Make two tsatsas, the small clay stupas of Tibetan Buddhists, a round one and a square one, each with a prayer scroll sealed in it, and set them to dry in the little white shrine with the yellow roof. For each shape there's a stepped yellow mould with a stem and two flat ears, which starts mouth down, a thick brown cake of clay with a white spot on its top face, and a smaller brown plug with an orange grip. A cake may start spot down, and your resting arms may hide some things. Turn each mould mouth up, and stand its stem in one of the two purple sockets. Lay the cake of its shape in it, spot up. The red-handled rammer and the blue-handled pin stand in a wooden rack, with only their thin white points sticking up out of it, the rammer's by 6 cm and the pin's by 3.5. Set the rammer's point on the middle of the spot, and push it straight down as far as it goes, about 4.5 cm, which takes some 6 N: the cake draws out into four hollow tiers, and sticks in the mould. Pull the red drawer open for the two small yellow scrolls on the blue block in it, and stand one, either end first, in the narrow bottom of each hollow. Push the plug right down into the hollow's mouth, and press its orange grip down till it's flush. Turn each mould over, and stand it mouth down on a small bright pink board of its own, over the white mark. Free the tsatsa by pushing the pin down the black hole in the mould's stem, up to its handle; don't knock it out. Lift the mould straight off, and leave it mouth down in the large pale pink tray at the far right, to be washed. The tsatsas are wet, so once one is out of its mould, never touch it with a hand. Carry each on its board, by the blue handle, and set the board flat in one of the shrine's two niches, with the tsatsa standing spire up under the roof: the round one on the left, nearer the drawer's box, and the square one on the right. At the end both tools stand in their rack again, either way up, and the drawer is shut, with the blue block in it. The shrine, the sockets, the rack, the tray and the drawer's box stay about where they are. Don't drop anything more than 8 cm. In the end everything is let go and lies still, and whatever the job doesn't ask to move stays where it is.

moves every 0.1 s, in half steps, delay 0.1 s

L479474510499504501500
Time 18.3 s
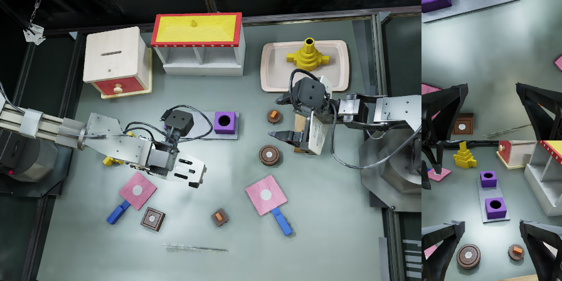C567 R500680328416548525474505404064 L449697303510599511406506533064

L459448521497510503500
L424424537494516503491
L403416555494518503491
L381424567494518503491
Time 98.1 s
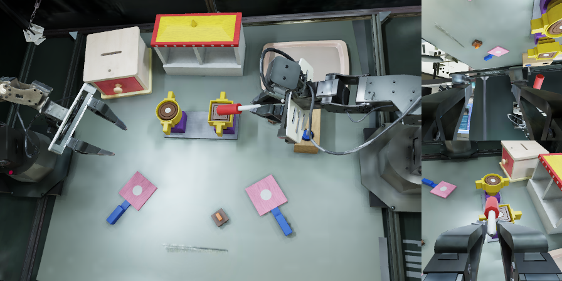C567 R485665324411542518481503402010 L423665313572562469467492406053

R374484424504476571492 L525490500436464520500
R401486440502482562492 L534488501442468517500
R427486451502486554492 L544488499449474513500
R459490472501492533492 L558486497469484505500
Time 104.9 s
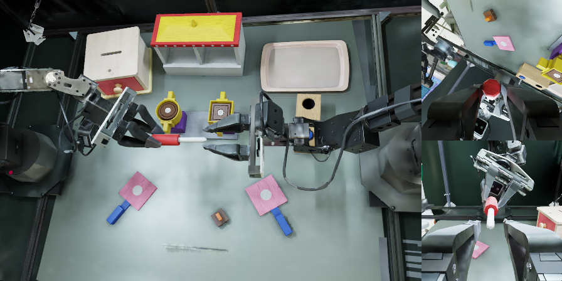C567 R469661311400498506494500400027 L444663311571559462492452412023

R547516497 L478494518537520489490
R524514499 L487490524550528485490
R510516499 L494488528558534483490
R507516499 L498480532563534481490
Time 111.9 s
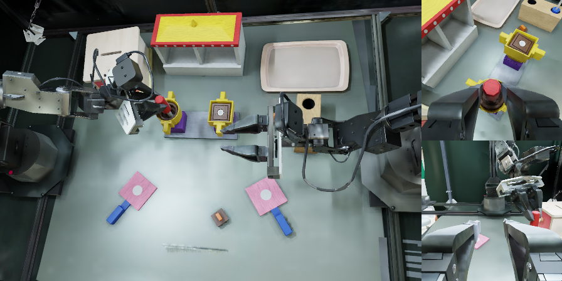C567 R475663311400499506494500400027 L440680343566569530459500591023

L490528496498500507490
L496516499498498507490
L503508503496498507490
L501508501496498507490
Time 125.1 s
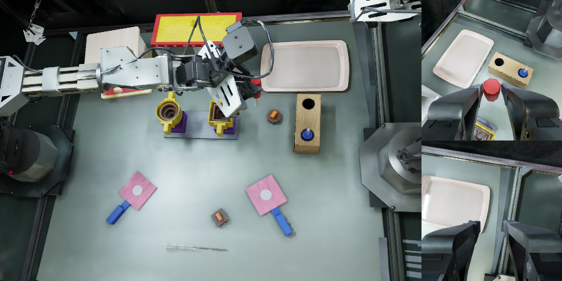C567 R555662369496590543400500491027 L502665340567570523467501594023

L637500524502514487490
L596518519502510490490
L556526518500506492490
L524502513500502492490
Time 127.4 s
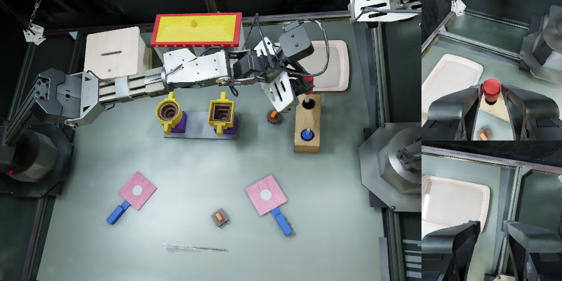C567 R555662369496590543400500491027 L522674344574565518474502597023

L497548500
L497552500
L497552500
L499540501
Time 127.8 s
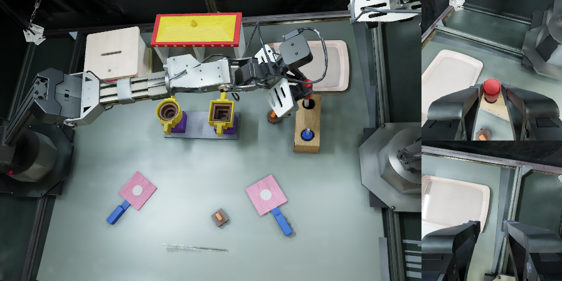C567 R555662369496590543400500491027 L522680344574565518474502597023

L497538500
L496542501
L496542499
L496536499
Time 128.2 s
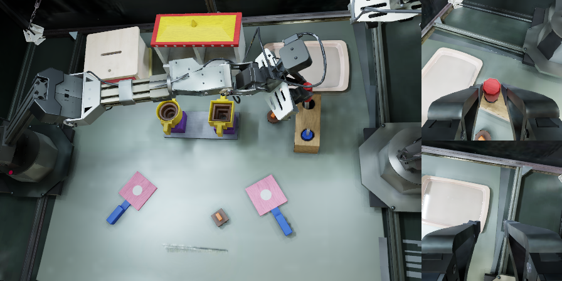C567 R555662369496590543400500491027 L522683344575564519474502597023

L496538501
L496540499
L496540499
L496540499
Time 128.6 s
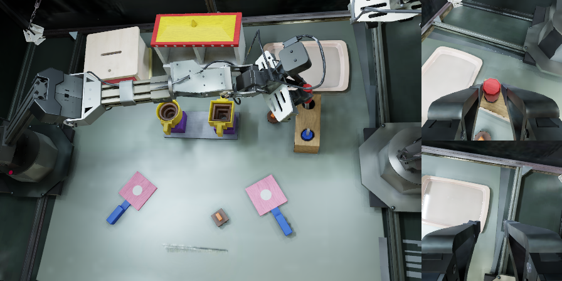C567 R555662369496590543400500491027 L522684344575564519474502597023

L494540500
L496538499
L496536499
L494538500
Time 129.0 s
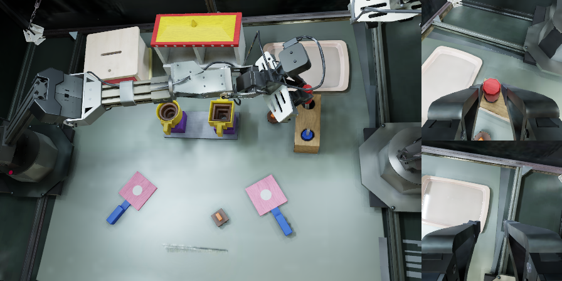C567 R555662369496590543400500491027 L522685344575563519474502597023

L493538498
L493536501
L496530499
L499524499
L499516499
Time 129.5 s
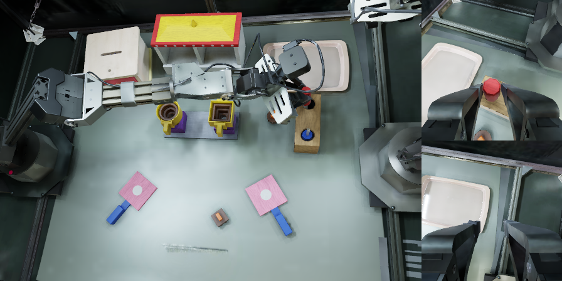C567 R555662369496590543400500491027 L522688344574565518474502597023

L499508499
L499508501
L499508499
L499504499
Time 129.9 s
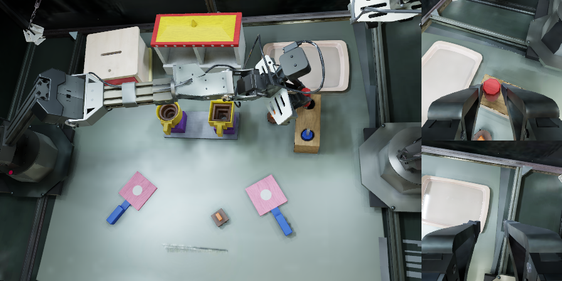C567 R555662369496590543400500491027 L522689344574565518474502597023

hold
L499504499
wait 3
L500500500499500499522
L500500500499500499522
L503496500500502497516
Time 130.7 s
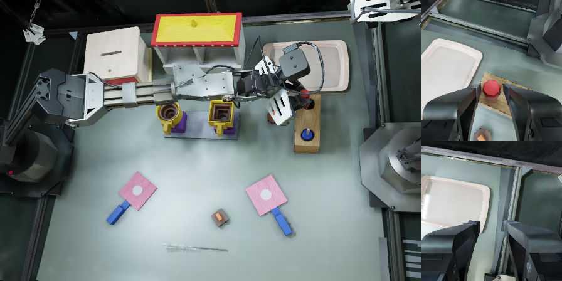C567 R555662369496590543400500491027 L521690344573566518474502597041

L503494500
L501492501
L500492503
L501490504
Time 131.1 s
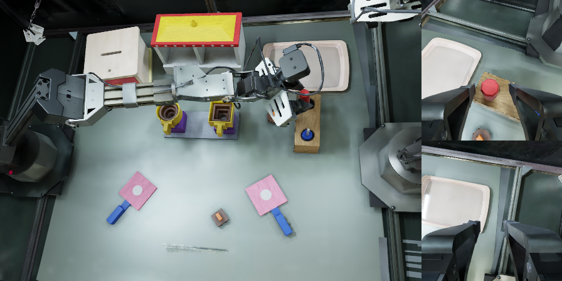C567 R555662369496590543400500491027 L521691343573566518474503597044

L504464504501500496500
L508440506500500492500
L510432502502500490500
L508428500502500490500
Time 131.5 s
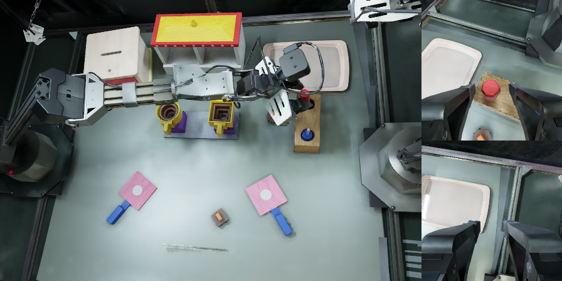C567 R555662369496590543400500491027 L522688344574565517475503597044

L503438500501500496500
L500444500501500499500
L500454500500500500500
L501462499
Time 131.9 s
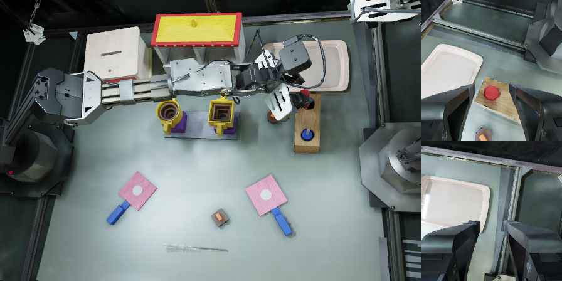C567 R555662369496590543400500491027 L521683344573566518474502597044

L470468498500488497500
L439470503500476497500
L398468498501468496500
L373476492504464499500
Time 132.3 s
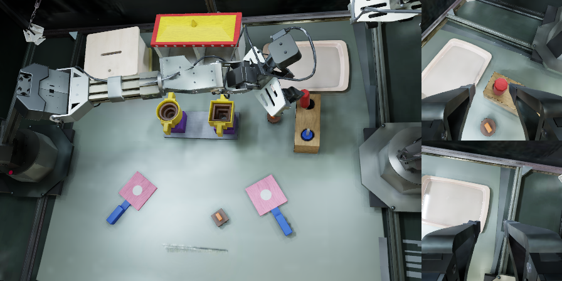C567 R555662369496590543400500491027 L512681347570566528460504591044

L362484489506464500500
L357492493507466502500
L353498497507464502500
L350504503506462503500
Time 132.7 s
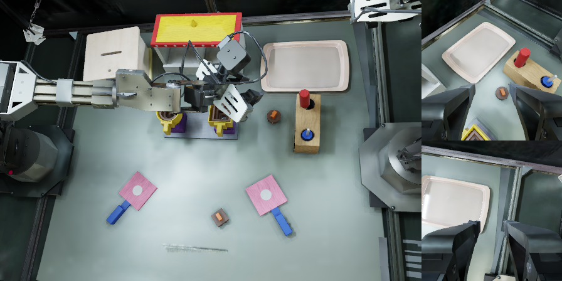C567 R555662369496590543400500491027 L486678347561565545438504578044

L351508502507462504500
L351512502506462506500
L351516505504462504500
L351516505504462504500
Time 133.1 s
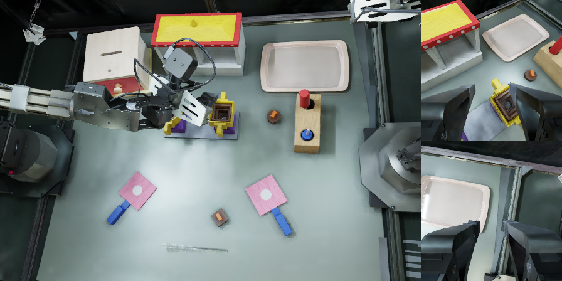C567 R555662369496590543400500491027 L460679348548565559420504560044

L350520506506460506500
L351524505506460506500
L350528506504460507500
L350530509504458507500
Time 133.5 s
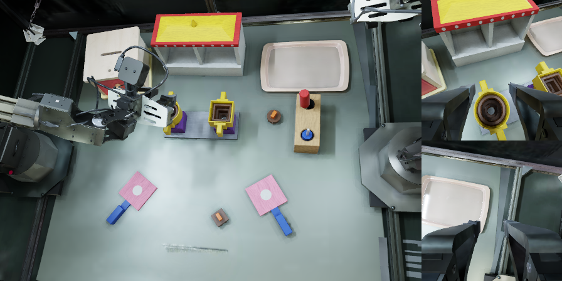C567 R555662369496590543400500491027 L435681349531565569408504538044

L350536512504456507500
L348540513503454509500
L362552522503454509500
L375562529503454509500
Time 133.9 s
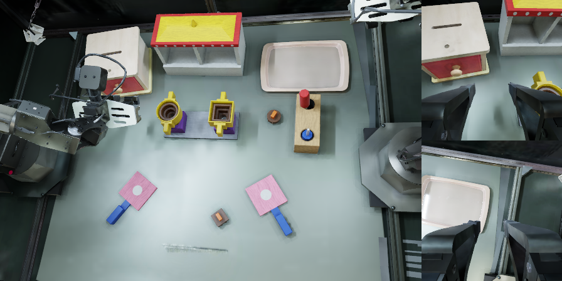C567 R555662369496590543400500491027 L410686351511566575401505510044

L422562540504472510500
L458558552504486510500
L482540539506496509500
L487524521504500507500
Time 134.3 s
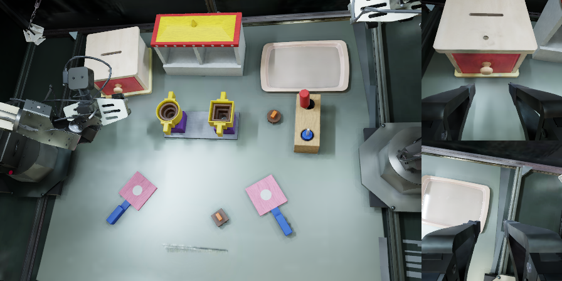C567 R555662369496590543400500491027 L401694358501566575400505498044

L490516507504502510500
L490514504503500509500
L489512505504500510500
L489510505504500510500
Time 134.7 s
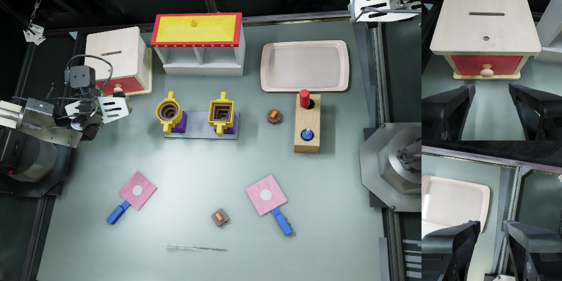C567 R555662369496590543400500491027 L401695358502566575400504499044

L490508504504498507500
L494504503
L496502501
hold
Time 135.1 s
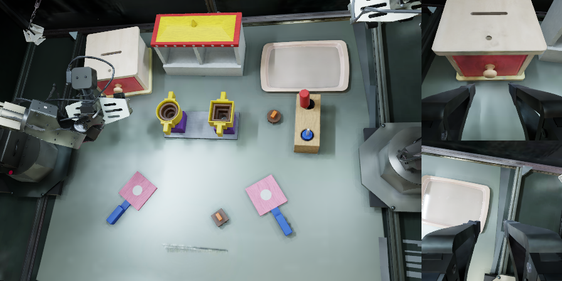C567 R555662369496590543400500491027 L400695359499564577400501498044

hold
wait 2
L501506504
L498510510
L500518520
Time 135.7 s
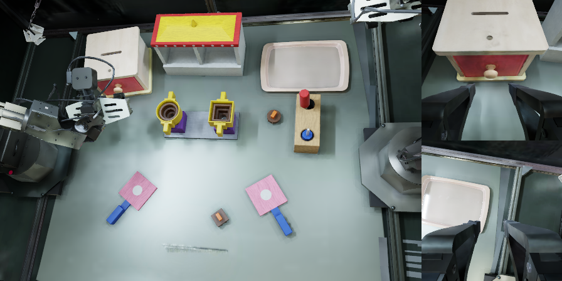C567 R555662369496590543400500491027 L400696359499564577400501498044

L498522527
L498520524
L500514520
L500514517
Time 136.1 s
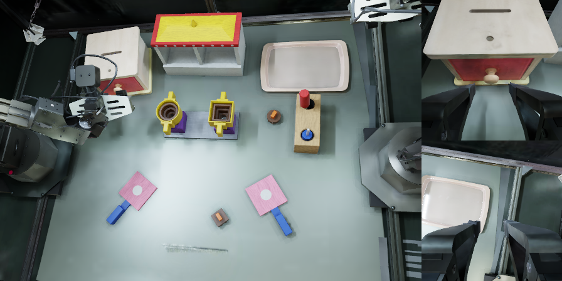C567 R555662369496590543400500491027 L400700363499564577400501498044

L498514516
L498512516
L500510514
L500510514
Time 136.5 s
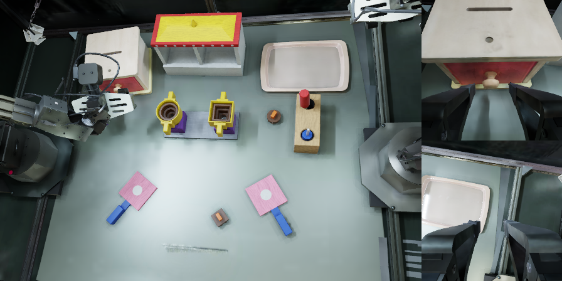C567 R555662369496590543400500491027 L400702365499564577400501498044

L500510514
L500506508499500499467
L499504504499500499467
L499502501499500499480
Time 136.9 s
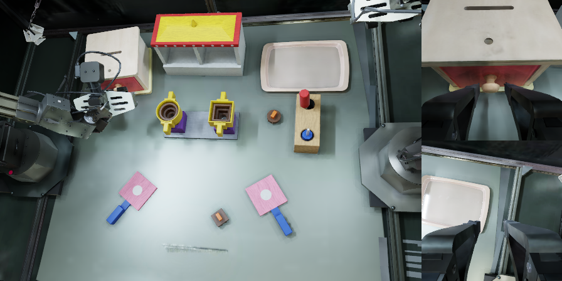C567 R555662369496590543400500491027 L400703367499564577400501498024

L500500503499500499488
L500500503499500499488
L500500503499500499488
hold
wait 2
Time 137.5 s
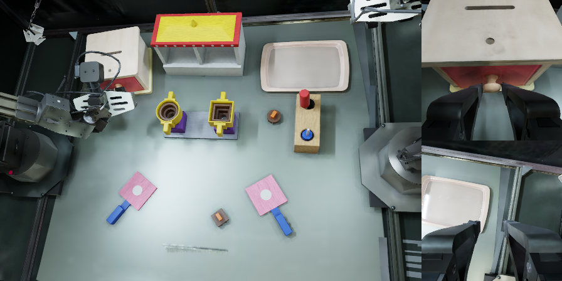C567 R555662369496590543400500491027 L400703367500564577400501499024

hold
L500500483
L501500463
L502500445
L501500435
L501500435
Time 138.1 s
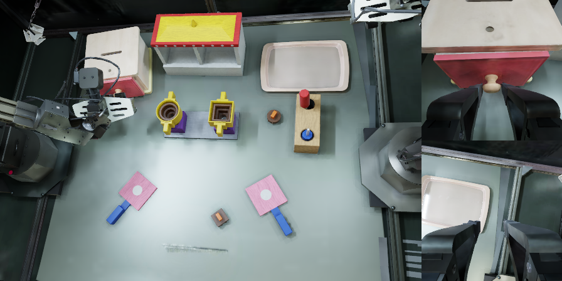C567 R555662369496590543400500491027 L400703360500564577400501499024

L503500436
L502500456
L501500463
L502500462
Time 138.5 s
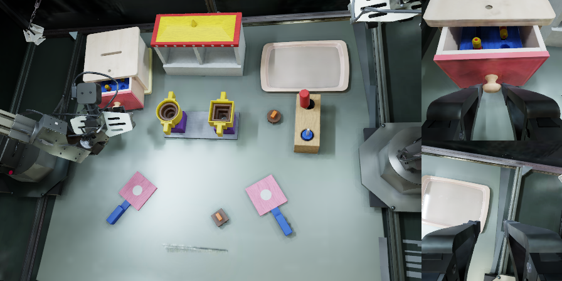C567 R555662369496590543400500491027 L400703353501564577400501500024

L501500460
L501500469
L500500475
L500500477
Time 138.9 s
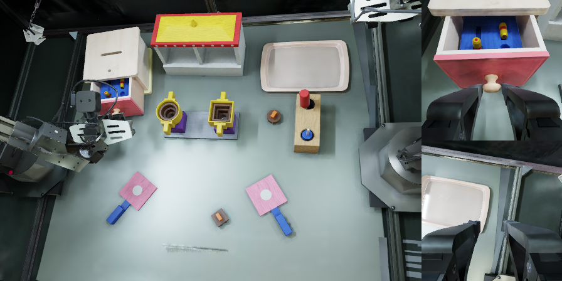C567 R555662369496590543400500491027 L400703348501564577400501500024

L502500476
L500500475
L500500475
L500500475
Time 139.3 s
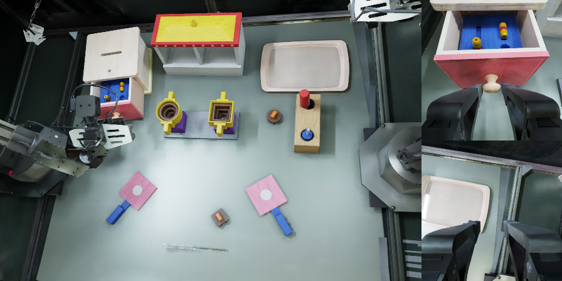C567 R555662369496590543400500491027 L400703345501564577400501500024

L502500482
L499500487
L502500490
L499500490
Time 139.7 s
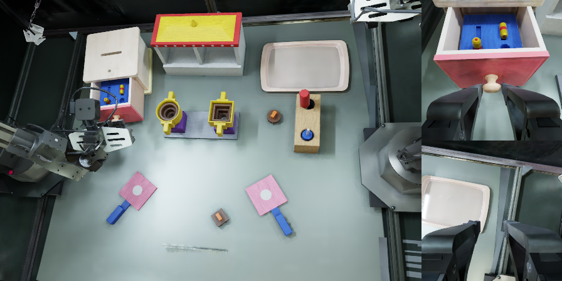C567 R555662369496590543400500491027 L400703344501564577400501500024

L500500492
L500500492
L502500493
hold
hold
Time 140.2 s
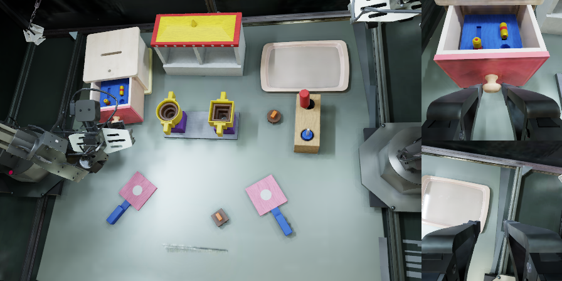C567 R555662369496590543400500491027 L400703343500564577400501499024

hold
hold
L500500500500500500519
L500500500500500500519
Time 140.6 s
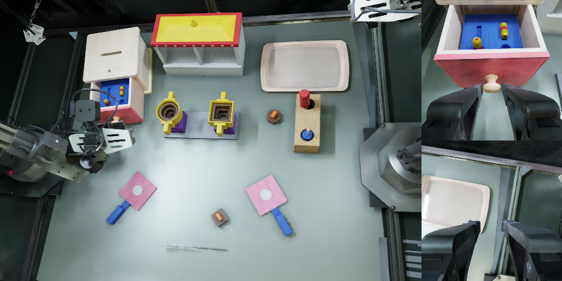C567 R555662369496590543400500491027 L400703342499565576400501498028

L500500500499502501514
L504498501
L503498503
L504496501
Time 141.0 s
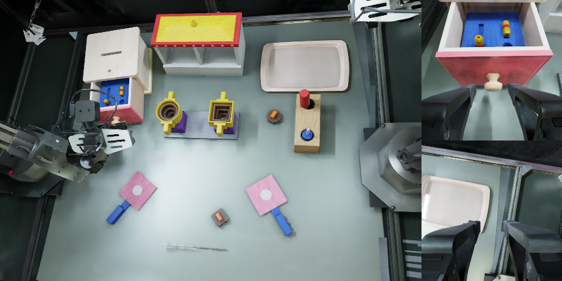C567 R555662369496590543400500491027 L400703342499565576400501498042

hold
L503480480
L501462460
L502430465493500498500
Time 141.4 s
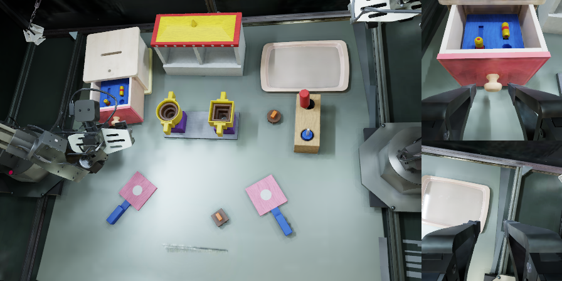C567 R555662369496590543400500491027 L400701340499565576400501498042

L502408482484502498500
L498390524469498497492
L496384554455496496492
L497400581441494493489
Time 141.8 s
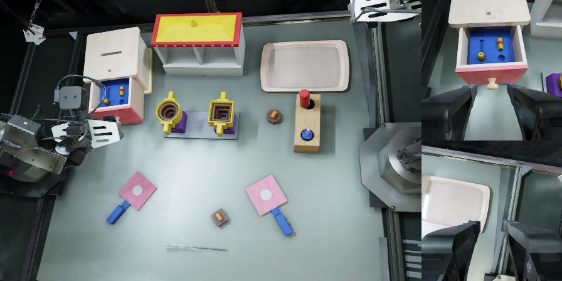C567 R555662369496590543400500491027 L400683342499577564400499500035

L500420592432494493493
L504460588429496490495
L507488579431494489500
L511526545455496491500
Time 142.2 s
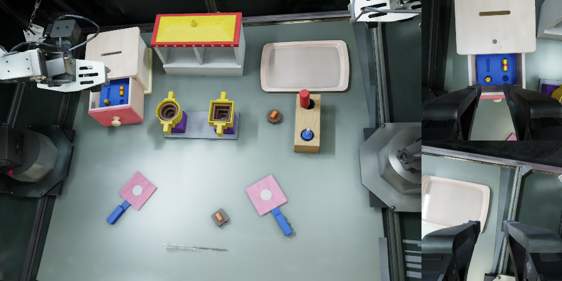C567 R555662369496590543400500491027 L397675357498596526400498500027

L514550517479496493500
L518540496494500494500
L510526493
L504512493
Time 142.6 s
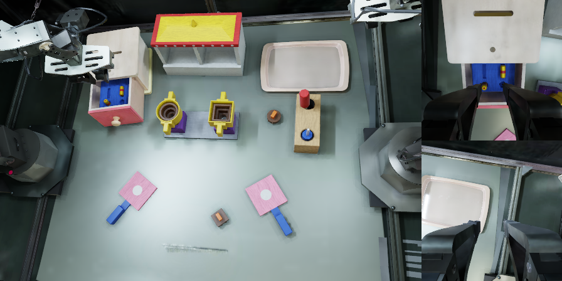C567 R555662369496590543400500491027 L399680361501598519400501497027

L502510493
L503508494
L503508494
L503506494
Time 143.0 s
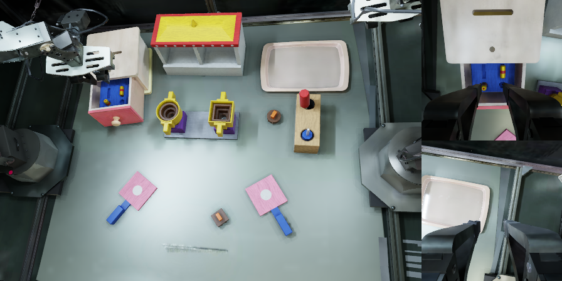C567 R555662369496590543400500491027 L399681360501598518400501497027

L501504496
hold
hold
hold
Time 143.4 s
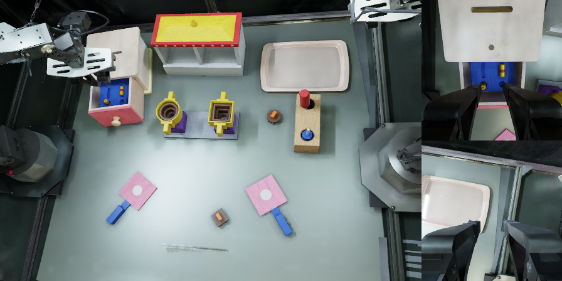C567 R555662369496590543400500491027 L399681360501598518400501497027

L489502488490508501500
L481504477479514501500
L474516473473514501500
L474528475475512500500
L483520486484508498500
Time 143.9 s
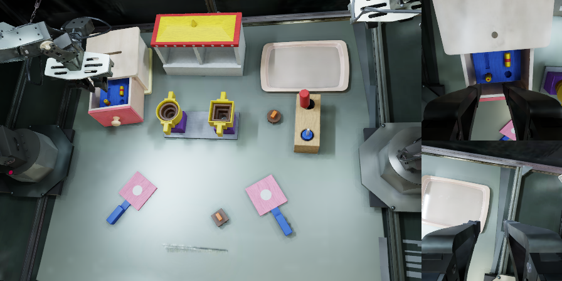C567 R555662369496590543400500491027 L396684355501600504400500507027

L492510494493502498500
hold
hold
L497498503
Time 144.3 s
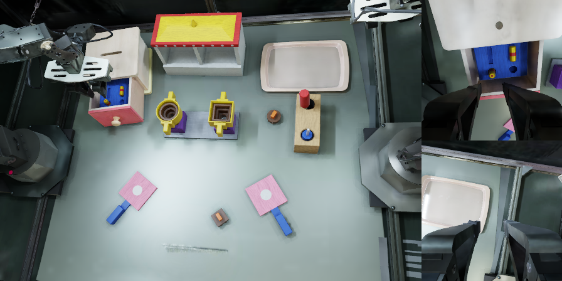C567 R555662369496590543400500491027 L395686354501600501400501508027

L499498504
hold
hold
hold
hold
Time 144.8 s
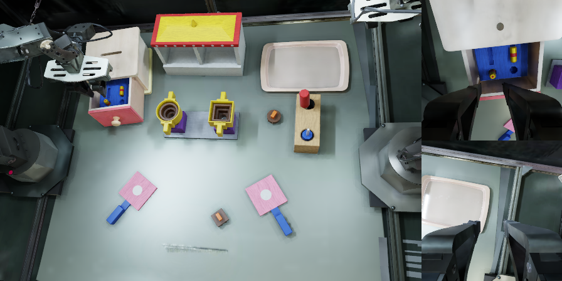C567 R555662369496590543400500491027 L395686354501600501400501508027

hold
L500506500
L500512500
L501524499
L500530500
L499528499
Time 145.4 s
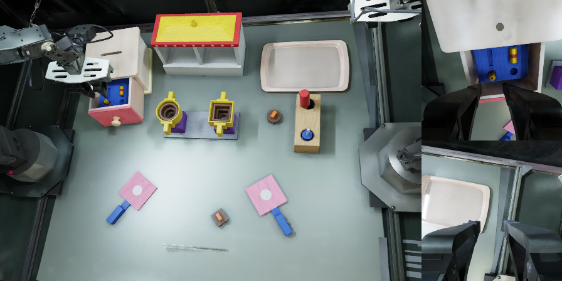C567 R555662369496590543400500491027 L395688354502600501400502508027

L499524499
L499522499
L500522500
L499522499
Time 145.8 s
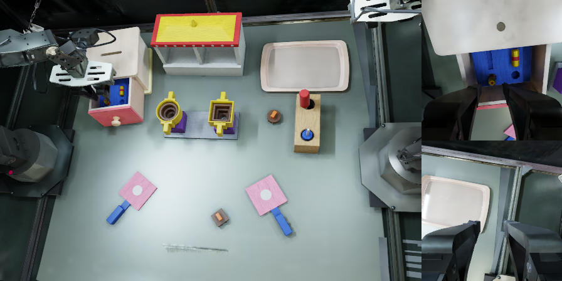C567 R555662369496590543400500491027 L395691354502600501400502508027

L499516499
L499518499
L499518499
L499514499
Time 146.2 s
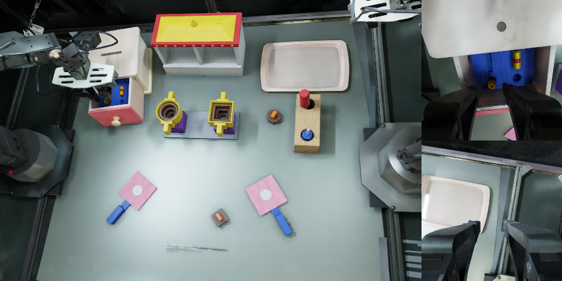C567 R555662369496590543400500491027 L395694354502600501400502508027

L499508499
L496506499
L496506499
L500504500
L499504499
L499504499
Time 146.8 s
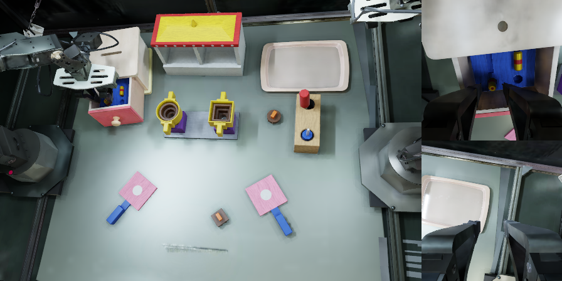C567 R555662369496590543400500491027 L395694354502600501400502508027

hold
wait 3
L500500500500500500473
L500500500500500500473
L500500500500500500487
